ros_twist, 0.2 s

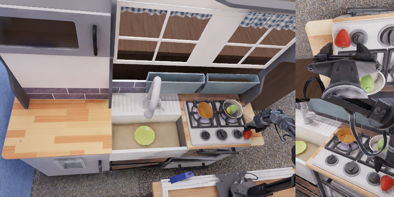R 252 -123 64, 0 -4 -100, 8 100 -4, 50. Camera -11 497 814, 47 -19 -86, -8 -98 18

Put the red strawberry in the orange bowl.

twist: {linear: {x: -0.012, y: -0.025, z: -0.018}, angular: {x: 0.05, y: 0.02, z: -0.10}}
gripper: {position: 0.050}
